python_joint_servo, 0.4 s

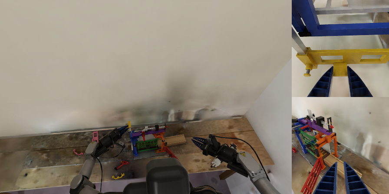R joints 66 -76 -58 -129 16 -36 4, 329 -280 270, 67 67 -32, 70 -71 0, 12. L joints -34 54 -33 -67 -12 -46 114, 538 166 146, 57 -82 -1, 0 0 -100, 26. Camera -65 41 1203, 65 -4 -76, -9 -100 -3
right.servo_j([1.160, -1.326, -1.011, -2.249, 0.271, -0.633, 0.077])
right.gripper.move(0.012)
left.servo_j([-0.592, 0.937, -0.579, -1.168, -0.217, -0.811, 1.996])
left.gripper.move(0.026)

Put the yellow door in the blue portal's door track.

left.servo_j([-0.564, 0.951, -0.571, -1.210, -0.209, -0.796, 2.003])
left.gripper.move(0.000)
